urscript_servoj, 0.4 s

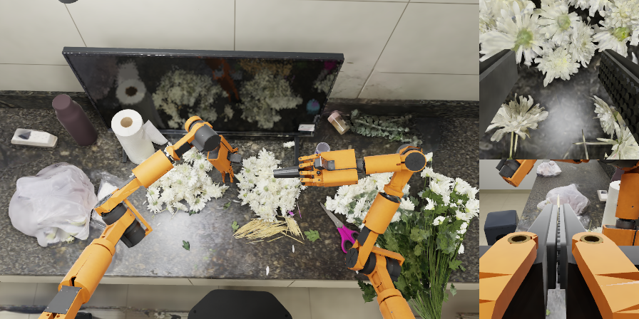R joints 145 -95 -69 -78 68 121 -55, 458 -69 370, -4 96 -27, 100 4 -1, 1. L joints -141 -95 145 -58 -54 80 49, 577 38 67, -4 -38 -92, -99 11 0, 56. Camera 74 38 1315, 40 0 -91, 4 -100 2
servoj([2.5244, -1.6529, -1.2012, -1.3691, 1.1937, 2.1108, -0.9550]) # right
rq_move(253) # right
servoj([-2.4578, -1.6645, 2.5227, -1.0181, -0.9363, 1.4002, 0.8488]) # left
rq_move(57) # left

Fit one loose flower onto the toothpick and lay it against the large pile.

rq_move(255) # right
servoj([-2.4765, -1.6919, 2.5595, -0.9748, -0.9072, 1.4111, 0.8289]) # left
rq_move(50) # left
